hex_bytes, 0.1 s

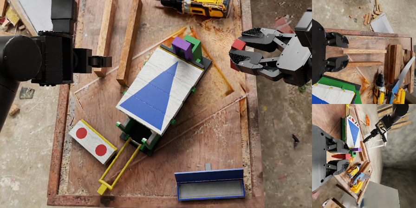R 64 686 362, -75 42 51, 56 0 83, 22. L -291 780 401, 5 91 42, 99 0 -11, 32. Camera 849, -16 93 33, 99 17 0

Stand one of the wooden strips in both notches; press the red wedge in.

800800800800800800EE67F481B8768008008009B5
